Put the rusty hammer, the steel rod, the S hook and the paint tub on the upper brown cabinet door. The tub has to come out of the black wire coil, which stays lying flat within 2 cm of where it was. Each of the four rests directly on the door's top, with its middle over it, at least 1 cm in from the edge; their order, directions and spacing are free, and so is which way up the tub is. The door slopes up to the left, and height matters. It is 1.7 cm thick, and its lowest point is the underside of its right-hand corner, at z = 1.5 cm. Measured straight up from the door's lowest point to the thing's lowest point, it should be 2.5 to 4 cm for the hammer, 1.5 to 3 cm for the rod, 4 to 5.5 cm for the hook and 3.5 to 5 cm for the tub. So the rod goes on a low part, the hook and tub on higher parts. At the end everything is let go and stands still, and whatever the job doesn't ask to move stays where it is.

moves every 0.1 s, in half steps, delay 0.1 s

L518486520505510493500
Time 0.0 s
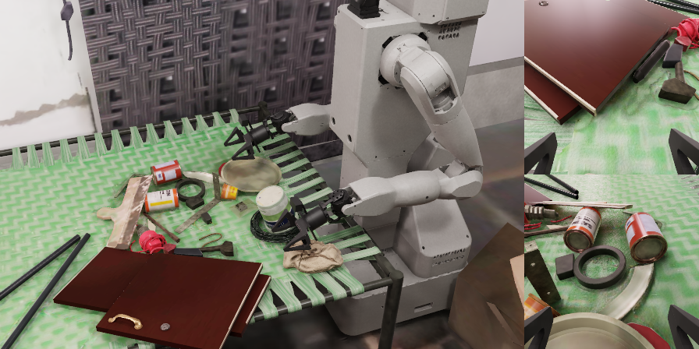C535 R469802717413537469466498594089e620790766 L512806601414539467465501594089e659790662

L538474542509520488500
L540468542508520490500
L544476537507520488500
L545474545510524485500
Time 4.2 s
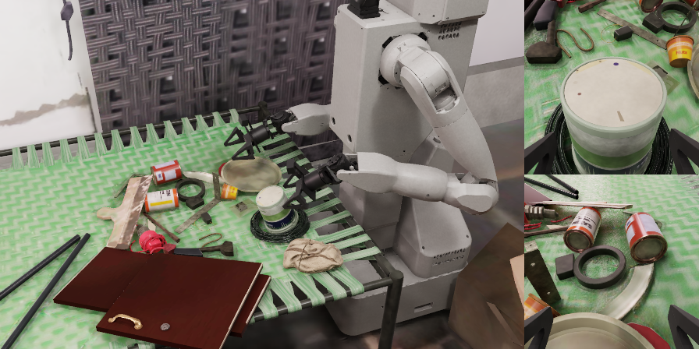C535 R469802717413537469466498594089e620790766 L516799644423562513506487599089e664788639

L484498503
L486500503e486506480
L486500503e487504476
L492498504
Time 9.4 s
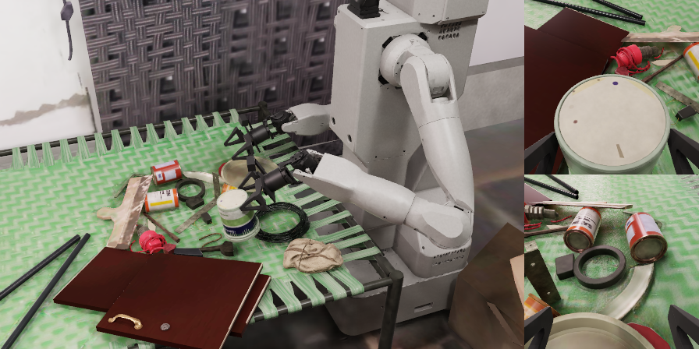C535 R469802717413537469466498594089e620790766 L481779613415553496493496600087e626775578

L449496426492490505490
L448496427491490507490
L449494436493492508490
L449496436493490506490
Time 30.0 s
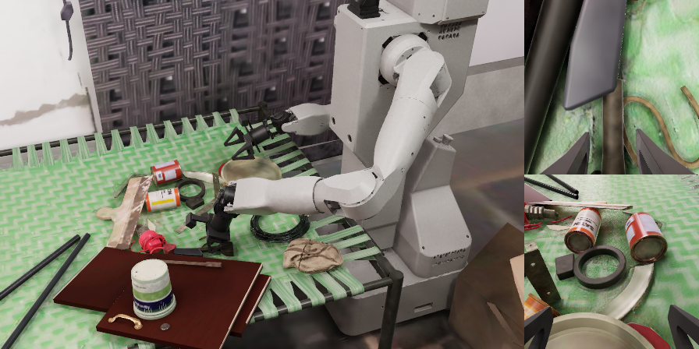C535 R469802717413537469466498594089e620790766 L459830618467594504492493599036e566742565

L504506501501500498463
L502500501500500500478
L499500502502502501480
L499500502501500498480
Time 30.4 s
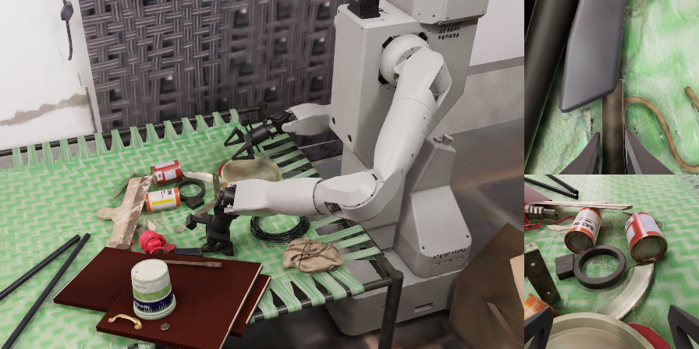C535 R469802717413537469466498594089e620790766 L459832619467594505493493599020e566744566

L500500500501500498480
L500488500
L500476500
L503448499
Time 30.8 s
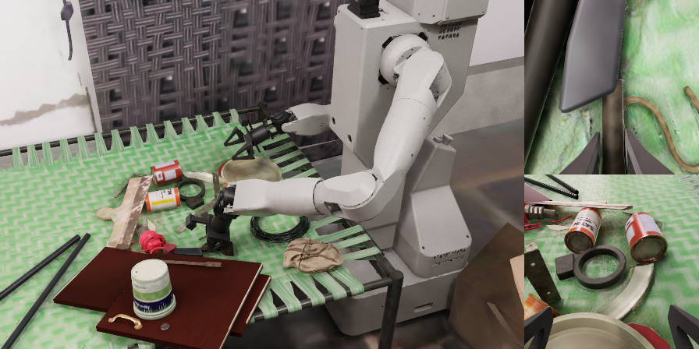C535 R469802717413537469466498594089e620790766 L460832619468595505492493599020e566743566

L497416501
L481390482500508504490
L464374465499514508490
L469412469499508508490
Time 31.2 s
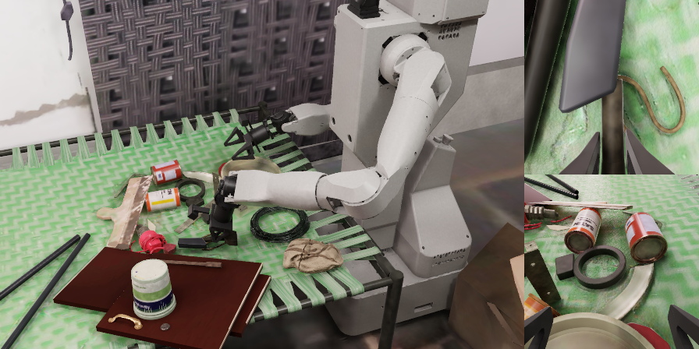C535 R469802717413537469466498594089e620790766 L462820620472596507497491600020e567739563

L480456480497502508490e498472489
L495490496e497486497
L501498509
L495492507
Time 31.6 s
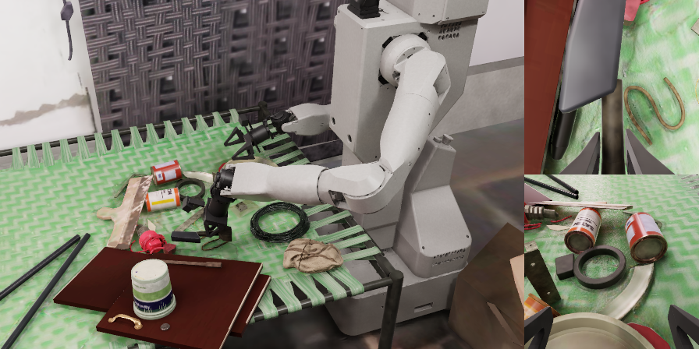C535 R469802717413537469466498594089e620790766 L460813615470595506499493600020e567733560

L487480506
L488482504
L493490502
hold
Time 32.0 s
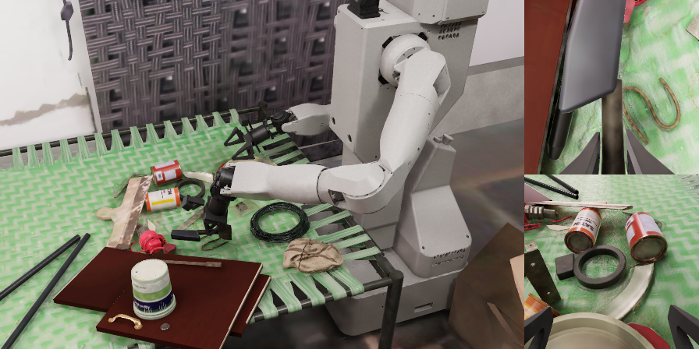C535 R469802717413537469466498594089e620790766 L459811616469595507500493600020e567733560

hold
hold
L491498471
L481494442498500499490
L477494425494498500490
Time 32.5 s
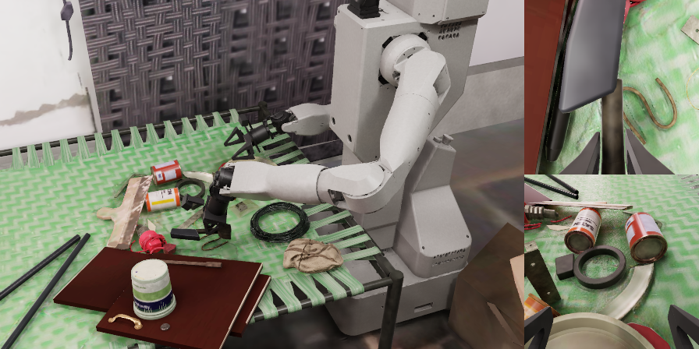C535 R469802717413537469466498594089e620790766 L458811615470595510502490600020e567732559

L474490416490498503490
L477490419493500502490
L481494429e497472490
L480492428e496472492
